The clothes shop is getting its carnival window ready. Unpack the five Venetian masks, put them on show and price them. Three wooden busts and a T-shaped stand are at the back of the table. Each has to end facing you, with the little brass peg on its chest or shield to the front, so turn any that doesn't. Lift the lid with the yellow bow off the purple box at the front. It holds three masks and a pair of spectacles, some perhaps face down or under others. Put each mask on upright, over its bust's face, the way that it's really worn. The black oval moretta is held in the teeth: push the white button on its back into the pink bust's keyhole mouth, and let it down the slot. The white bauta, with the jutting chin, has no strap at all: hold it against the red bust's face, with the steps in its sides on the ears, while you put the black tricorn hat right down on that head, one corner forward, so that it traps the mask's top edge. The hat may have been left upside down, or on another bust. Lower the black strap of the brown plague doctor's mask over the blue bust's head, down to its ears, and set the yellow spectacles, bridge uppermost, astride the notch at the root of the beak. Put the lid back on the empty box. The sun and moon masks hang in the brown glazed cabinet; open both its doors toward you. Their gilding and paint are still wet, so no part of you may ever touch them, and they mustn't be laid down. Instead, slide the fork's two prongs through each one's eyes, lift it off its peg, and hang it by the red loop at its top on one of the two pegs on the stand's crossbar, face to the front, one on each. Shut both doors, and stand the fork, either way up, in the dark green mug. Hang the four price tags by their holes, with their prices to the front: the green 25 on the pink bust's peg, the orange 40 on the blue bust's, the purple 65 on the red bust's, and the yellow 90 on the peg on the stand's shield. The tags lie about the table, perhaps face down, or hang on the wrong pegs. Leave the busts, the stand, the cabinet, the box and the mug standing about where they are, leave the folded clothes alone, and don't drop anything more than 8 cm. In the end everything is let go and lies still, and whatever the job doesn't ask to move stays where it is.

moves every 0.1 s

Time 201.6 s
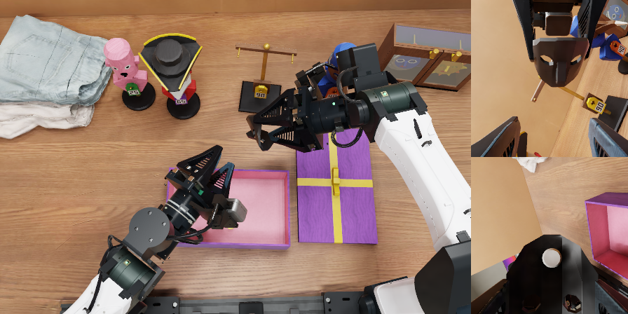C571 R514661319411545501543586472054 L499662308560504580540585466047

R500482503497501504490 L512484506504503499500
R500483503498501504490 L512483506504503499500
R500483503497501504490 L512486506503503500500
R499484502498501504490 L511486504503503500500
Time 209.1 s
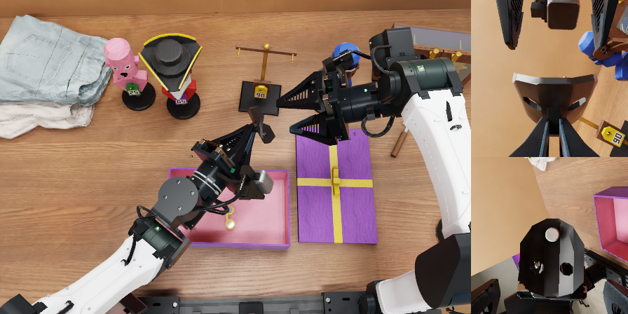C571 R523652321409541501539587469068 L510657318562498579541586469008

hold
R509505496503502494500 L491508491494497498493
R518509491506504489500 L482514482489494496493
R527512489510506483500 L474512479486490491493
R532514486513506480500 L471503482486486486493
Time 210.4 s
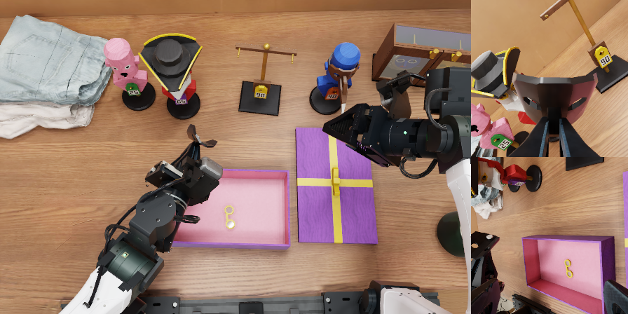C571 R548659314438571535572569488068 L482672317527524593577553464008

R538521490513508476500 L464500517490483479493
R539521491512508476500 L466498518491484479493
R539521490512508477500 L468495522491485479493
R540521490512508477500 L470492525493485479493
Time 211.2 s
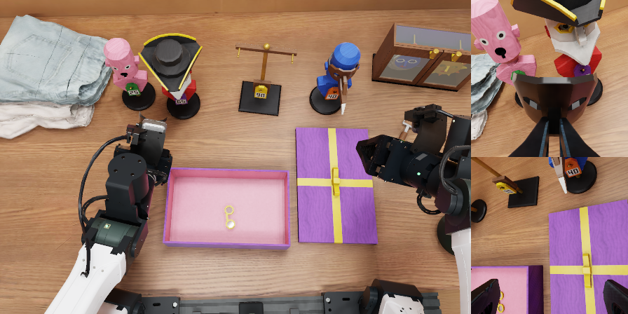C571 R566665310470575559591542493068 L460680328502541591596523487008

R527516492507506484500 L482490526498491486493
R528516493507507484500 L480490530498490486493
R526516491506507485500 L480491530498491486493
R530516491508507483500 L480491531499491486493
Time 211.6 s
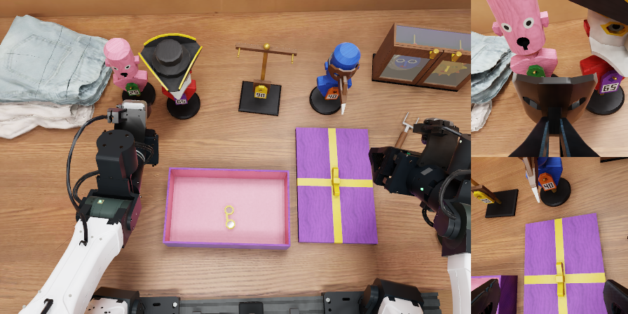C571 R572667309482571568595530493068 L452682336495547588599513499008

R533518491509507481500 L481490533499491487493
R526517491505506485500 L487489526500493489493
R524516491504506486500 L490487525501495491493
R524514493505506486500 L491487525502496492493
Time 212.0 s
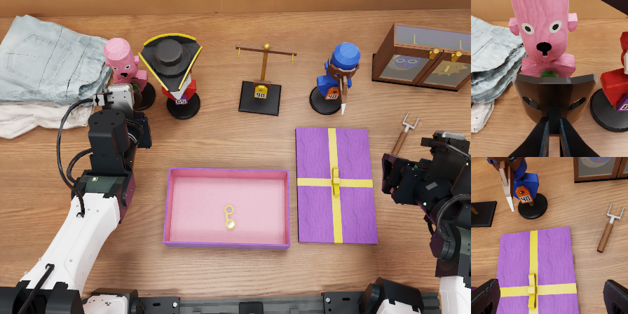C571 R578668307494566575598519492068 L448683342492550586600506506008

R524516493505506487500 L491488527502496493493
R519515494503505489500 L494488521502497494493
R516513494502505491500 L496487519503498495493
R514513494502505492500 L497485518503499496493
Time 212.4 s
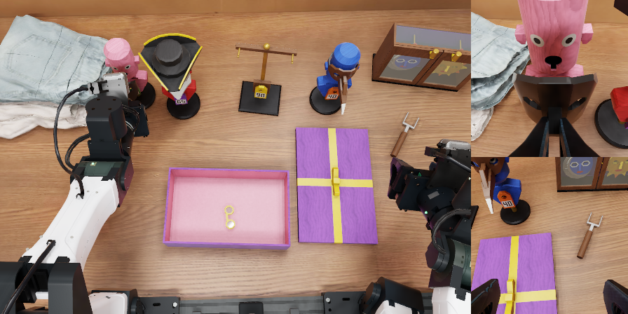C571 R584670305503561580599509489068 L445684348490552585599502511008

R513512495502505493500 L498486518503500497493
R512512495501504494500 L498486517503500497493
R512512496501504494500 L498487517503500497493
R512511496501504494500 L498486517503500497493
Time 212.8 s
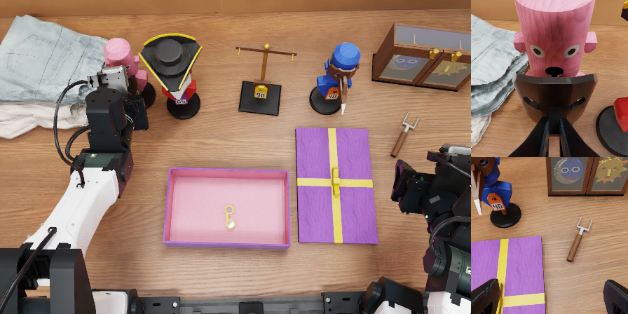C571 R586671305508558581599504488068 L445684352490552585599502511008

R511511495501504495500 L498486516504500498493
R509511496500504496500 L499485513504500498493
R506510497500504497500 L499486510504501498493
R505509497499504498500 L499484510504501498493
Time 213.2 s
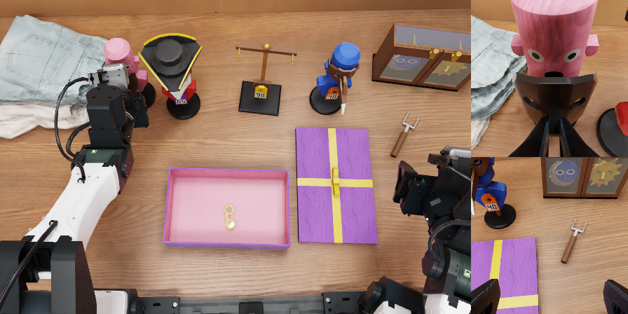C571 R588671304510556582599502487068 L445685353490552585599502511008

R505509497499504499500 L499484510504500498493
R505509497499504499500 L499484509504500498493
R504507498499503499500 L499485509504500498493
R503504499 L499489506503500498493
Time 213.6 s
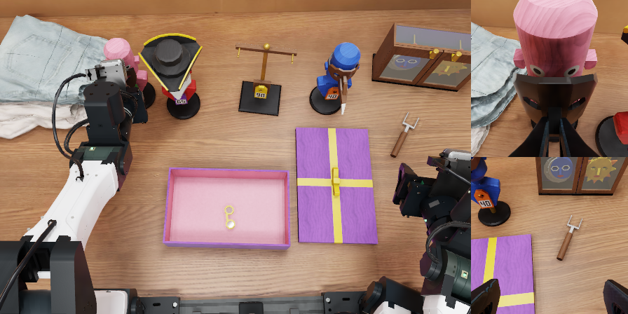C571 R589673304512557581599500485068 L445682355490550586599501511008

R502502500 L500494504
L500497502
hold
hold
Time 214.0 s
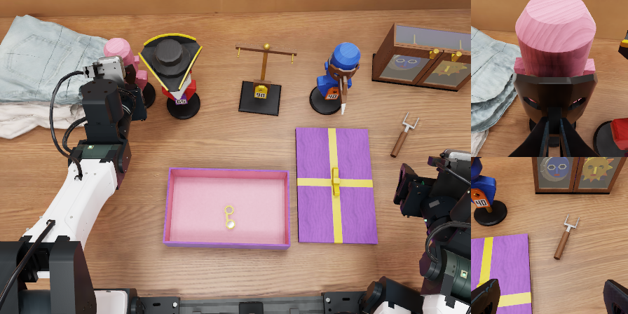C571 R589674304514557581599500484068 L445681355491549586599499511008

hold
hold
L499501503
L499501506
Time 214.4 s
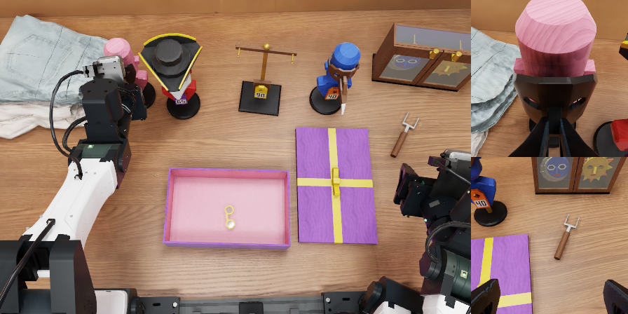C571 R589674304514557581599500483068 L444681356491549586599499511008

L498502507
L499501506
L499500503
L500498502
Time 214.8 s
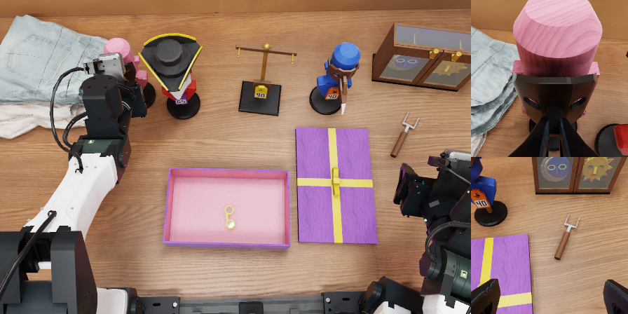C571 R589674304514557581599500483068 L444682358490550586599499512008

L500498501
L500498501
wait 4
L500499501
L500499503
L499499505
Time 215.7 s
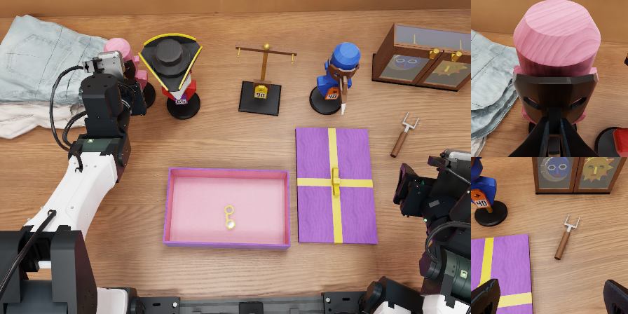C571 R589674304514557581599500483068 L444681359491549587599499512008

L499500506
L499501503
hold
hold
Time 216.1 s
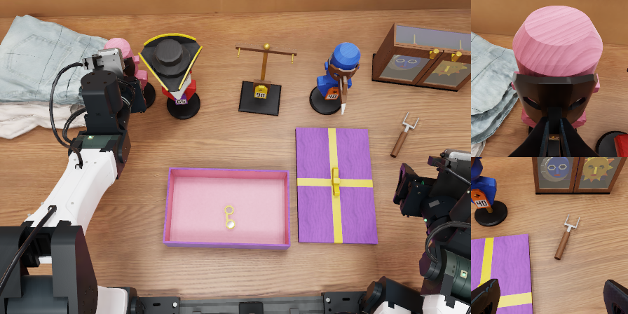C571 R589674304514557581599500483068 L444681360490549587599499512008

hold
L500502501
L500503502
L500503502
hold
L500502501499500500493
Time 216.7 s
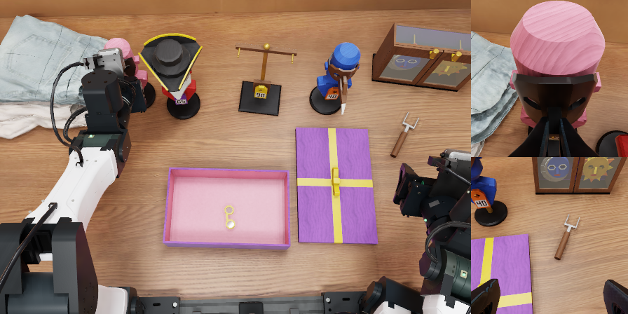C571 R589674304514557581599500483068 L444682360491550586599499512008

L500504501
L500506501498500500493
L500508500
L500507500
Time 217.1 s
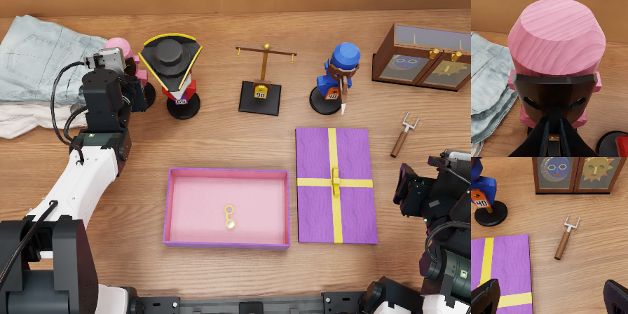C571 R589674304514557581599500483068 L444682361491550586599499511008

L500507499
L500505499
L500504499
L500504499
L500504499
L500504499
L500504499
L500504499
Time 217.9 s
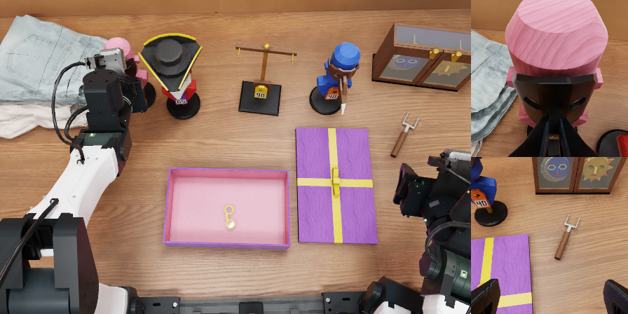C571 R589674304514557581599500483068 L444683361491551586599499511008

L500503499
L500502499
L500502499
L500502499
L500502499
L500502499
L500502499
L500502499
L500502499
L500502499
L500502499
L500502499
L500502499
L500502499
L500502499
L500502499
L500502499499500500515
L500502499499500500515
L500501499499500500511
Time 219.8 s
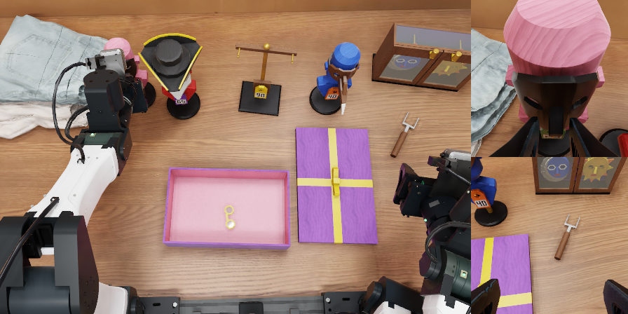C571 R589674304514557581599500483068 L444684361491551585599499511021

hold
hold
hold
L500498500
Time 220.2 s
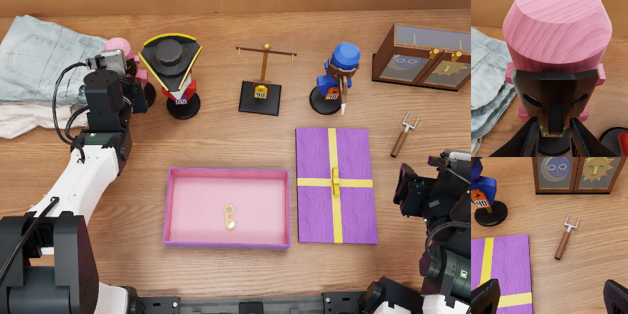C571 R589674304514557581599500483068 L444684360491552585599499511022

L500497500
L500497500
L500497500
L500497501
L500497501
L500497500
L500497500
L500497501
L500497501
L500497500
L500497500
L500497500
L500497501
L500497500
L500497500
L500497501
L500497501
L500498500
L500498500
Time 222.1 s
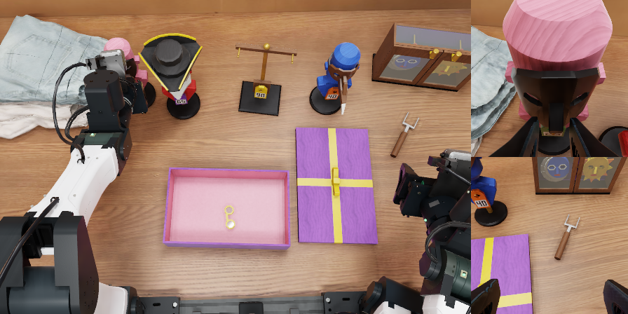C571 R589674304514557581599500483068 L444684360491552585599499511022

hold
hold
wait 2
R490503498498495498500 L506496491500501500500
R480505497496490496500 L512492481500502500500
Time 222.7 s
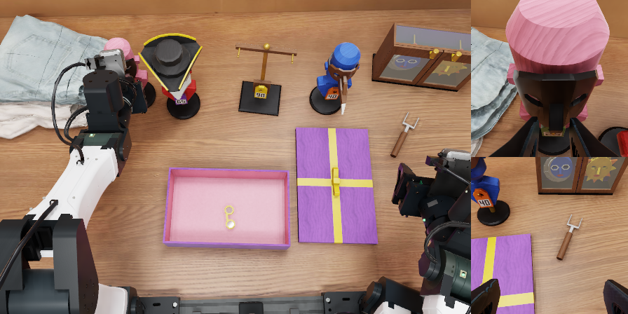C571 R587674304511558581599500487068 L444683359491551585599499511022

R471509495493485493500 L510488472
R468510494491483490500 L509490468
R468510493491482489500 L498496467498499500500
R469507493491482488500 L490500466497497500500
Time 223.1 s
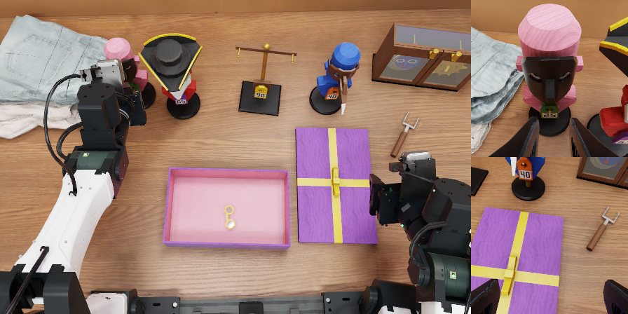C571 R574679302498566575599492510068 L446676349492550586600499510022

R470505494492482488500 L486505463496496500500
R470503496492483488500 L484507461496497500500
R474498498494485489500 L484507459496497500500
R478495500496487490500 L485507459496498500500
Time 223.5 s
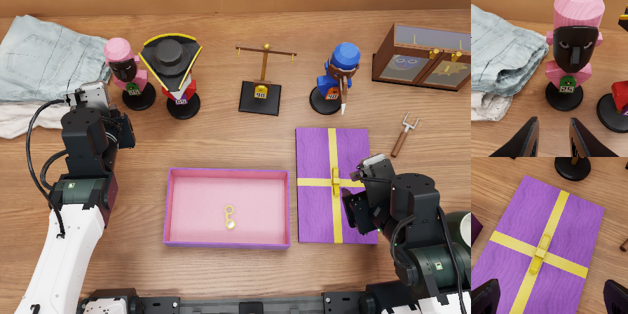C571 R563684299489574566594486531068 L441675338488552585599499514022

R482493501497489491500 L489507463496499500500
R482494501497489492500 L490508463496500500500
R480494500497488492500 L490509462496501500500
R480494500497489493500 L490509463496501501500
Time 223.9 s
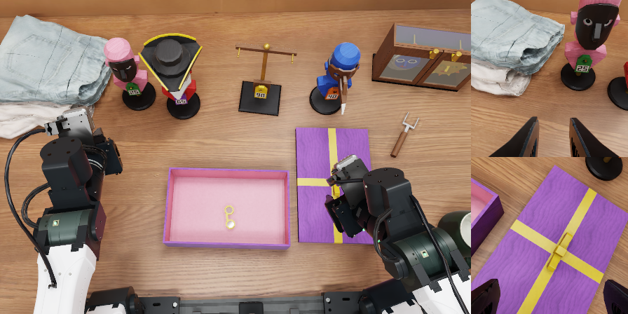C571 R555686298486581557586481548068 L435673323485553583598499519022

R479494501497488493500 L491508464496501501500
R478494501497488493500 L492508463495502500500
R478495501497488494500 L492509463495502500500
R474496500496486493500 L493508464496503500500
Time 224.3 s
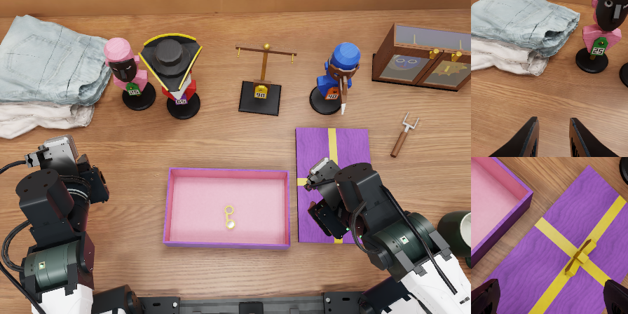C571 R547689297484586549576479562068 L430672309481555581597499523022

R470496500495484492500 L493508463496503500500
R478494502497488494500 L498509476497504500500
R476495501497487495500 L504508492498506500500
R471495500496484494500 L507512501497507499500
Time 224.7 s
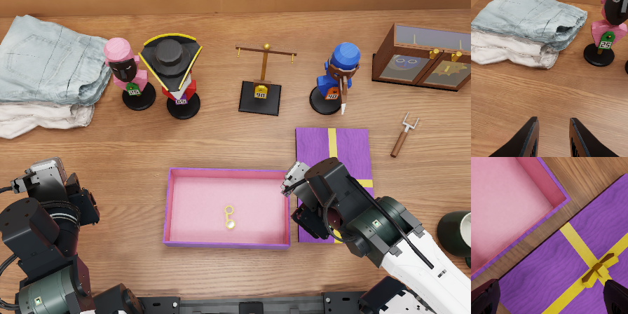C571 R538691295484591539563479575068 L428670301480553582597500523022

R464498499494481493500 L505514501496505498500
R463500499493480492500 L503514501496503498500
R462500498493479493500 L503514501496503498500
R460500498493479493500 L502511501496502499500
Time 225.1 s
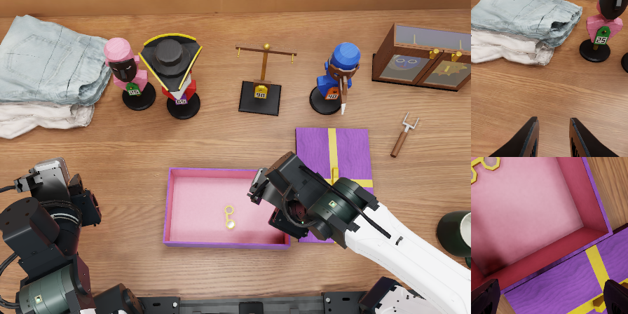C571 R527694294488596527544481588068 L429672301483555582598500520022

R459500497492478494500 L501507500497501499500
R458501496491478494500 L500503500
R458501496491478494500
R458502495490478494500
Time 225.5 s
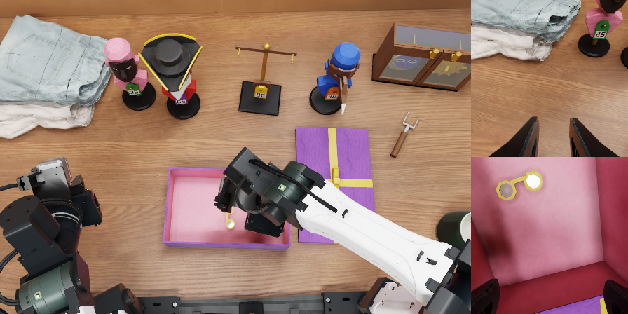C571 R515697293493599514521488597068 L429673301484557581598500519022

R459502496490478495500
R459502496490478495500
R464507496492481496500
R471512497494485498500
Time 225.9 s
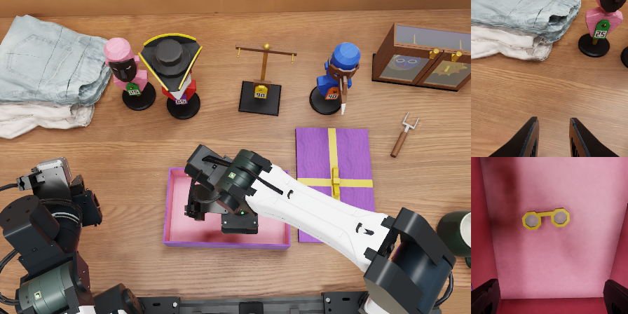C571 R503701292500600504500496600068 L429673301484557581598500519022

R482509498495490499500
R488509499497494501500
R490507501498497502500
R492509500498498502500
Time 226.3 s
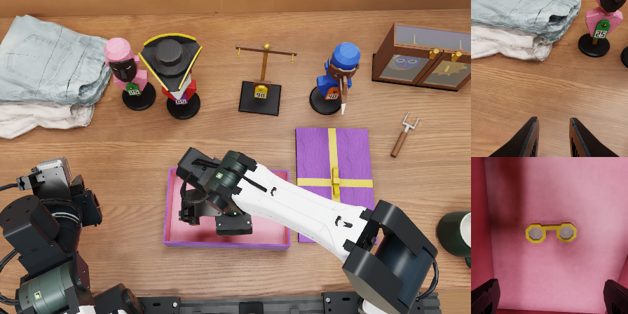C571 R501704292501600502495498600068 L429673301484557581598500519022

R494511499498498501500
R496512498497498500500
R499513496497498500500
R499514496497498500500
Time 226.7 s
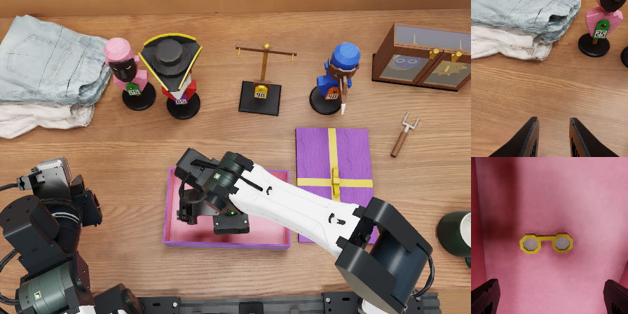C571 R500707292500600502494498600068 L429673301484557581598500519022

R500513495497499499500
R499510496497499499500
R500508496497499499500
R500506496497499500500
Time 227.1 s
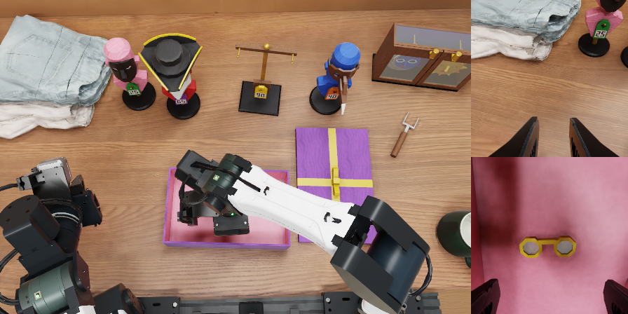C571 R500709292500600502494498600068 L429673301484557581598500519022

R500505496497499500500
R499504496497499500500
R499504497
R499504497
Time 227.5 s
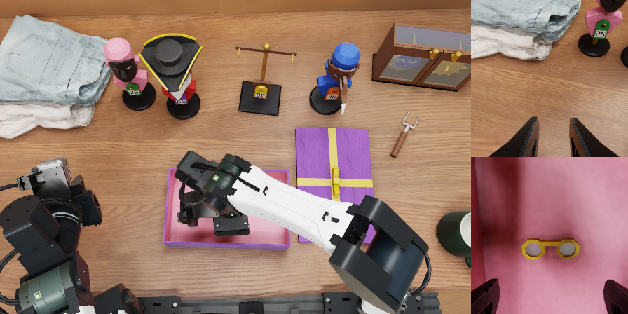C571 R500710291500600500493500600068 L429673301484557581598500519022

R500502498
hold
hold
hold
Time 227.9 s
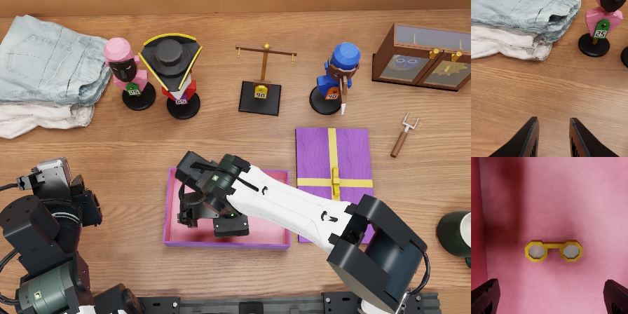C571 R499710291500600499493501600068 L429673301484557581598500519022

hold
R500504501
R500507502
R500509502
R501510502
R501509502
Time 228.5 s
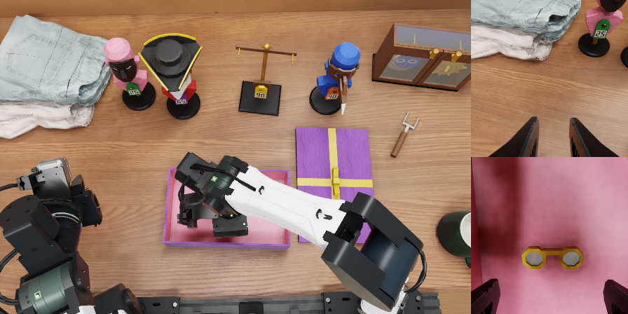C571 R499713291500600499493501600068 L429673301484557581598500519022

R501508502500500501500
R502505501
R502503501
hold
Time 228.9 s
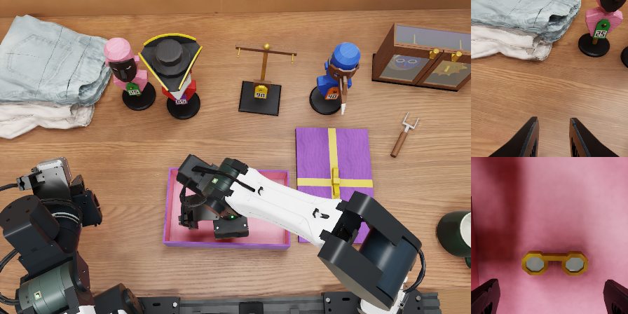C571 R499715291499600499492501600068 L429673301484557581598500519022

hold
hold
hold
R500505502
R500509502
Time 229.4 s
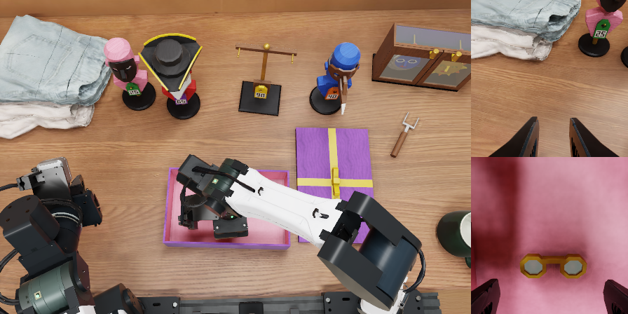C571 R499715291498600500492500600068 L429673301484557581598500519022

R501511501
R503509500
R502508501
R501508502
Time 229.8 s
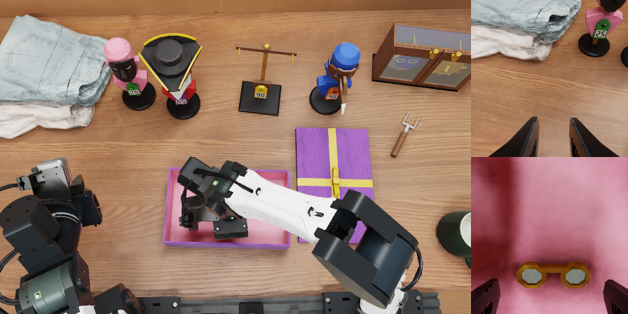C571 R499718291498600500492500600068 L429673301484557581598500519022

R501509501
R502510501
R502508501
R502505501
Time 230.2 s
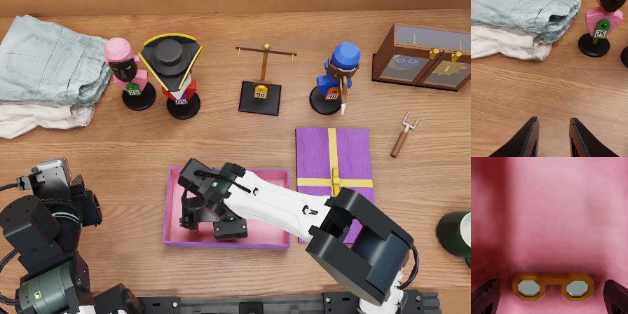C571 R499721291499600499491500600068 L429673301484557581598500520022

R502503501
R501502502
R501502501
R501501501
